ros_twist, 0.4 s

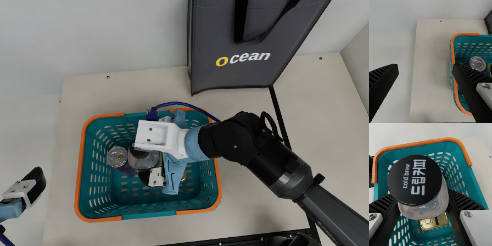R 248 33 221, 12 67 -73, 98 -20 -1, 66. L 220 293 275, 69 0 -72, 0 -100 0, 95. Camera 120 -39 699, 38 -3 -92, -11 -99 -1

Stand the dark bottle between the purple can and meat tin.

right_twist: {linear: {x: -0.002, y: 0.020, z: -0.188}, angular: {x: 0.02, y: -0.01, z: 0.12}}
right_gripper: {position: 0.026}
left_twist: {linear: {x: 0.000, y: 0.000, z: 0.000}, angular: {x: 0.00, y: 0.00, z: 0.00}}
left_gripper: {position: 0.095}
